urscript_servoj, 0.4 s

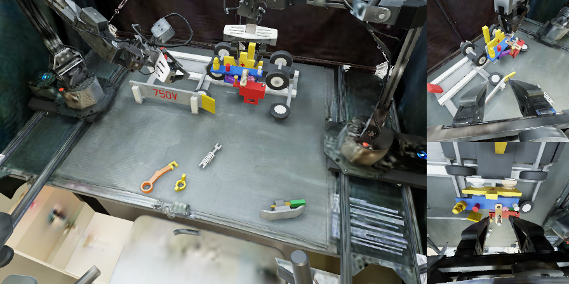R joints -21 9 -2 1 81 66, 132 -83 176, 0 1 -100, 7 -100 -1, 45. L joints -17 -11 41 68 51 -104, 50 96 181, 58 -59 -57, -71 -71 0, 45. Camera -563 -161 708, 57 15 -81, 25 -97 -1
servoj([-0.3652, 0.1588, -0.0269, 0.0119, 1.4126, 1.1510]) # right
rq_move(63) # right
servoj([-0.2929, -0.1908, 0.7193, 1.1857, 0.8960, -1.8157]) # left
rq_move(62) # left

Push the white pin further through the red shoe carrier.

servoj([-0.3631, 0.1675, -0.0575, 0.0132, 1.4472, 1.1459]) # right
rq_move(61) # right
